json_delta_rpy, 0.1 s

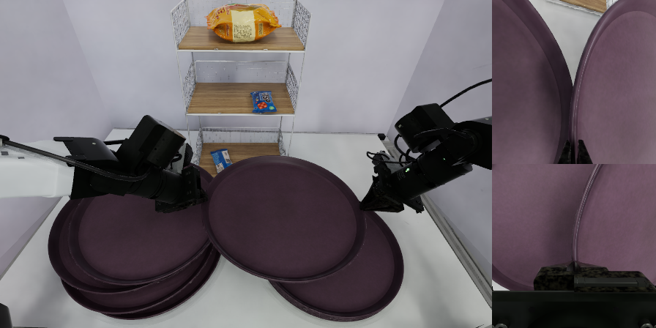R 263 -252 169, 18 43 -88, 14 88 46, 3. L 278 101 168, 42 -49 -76, -7 -85 52, 6. Camera -84 5 589, 75 0 -66, 1 -100 1

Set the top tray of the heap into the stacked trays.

{"right": {"position": {"x": 2.5, "y": -12.9, "z": -3.6}, "rotation": {"roll": -0.1, "pitch": -0.2, "yaw": 1.2}, "grip": 0.00}, "left": {"position": {"x": -4.4, "y": -12.3, "z": -3.4}, "rotation": {"roll": -0.1, "pitch": 0.0, "yaw": 1.2}, "grip": 0.00}}
